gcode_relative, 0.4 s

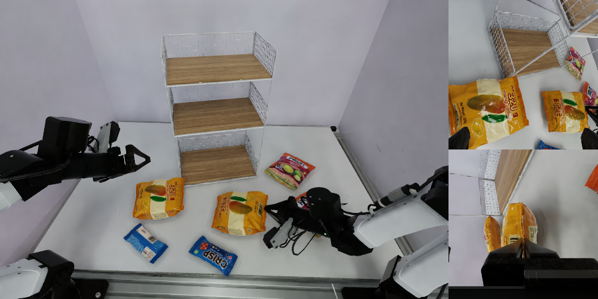R 232 -130 73, 54 72 -43, -14 -43 -89, 2. L 259 257 233, 65 -48 -59, -16 -84 51, 95. Camera -165 7 668, 75 1 -66, 2 -100 1

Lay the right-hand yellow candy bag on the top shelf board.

T1 G91 G1 X0.6 Y0.5 Z0.9 A0.3 B-0.3 C0.0 S0.0
